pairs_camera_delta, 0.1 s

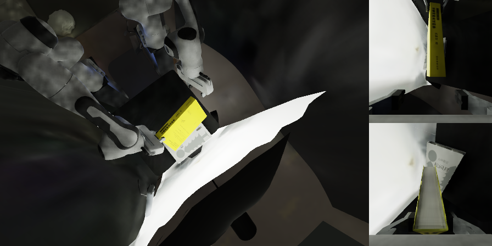R -123 65 942, 77 -19 61, -61 -50 62, 41. L 58 -158 903, 17 59 79, -64 -54 55, 77. Camera 1209, 0 -7 -100

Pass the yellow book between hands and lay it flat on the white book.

R: position x=-6 y=+12 z=+6 rotation rx=-7.8 ry=+4.5 rz=+0.2 grip=-41 | L: position x=+21 y=-33 z=-14 rotation rx=+0.0 ry=-0.1 rz=+0.7 grip=+1
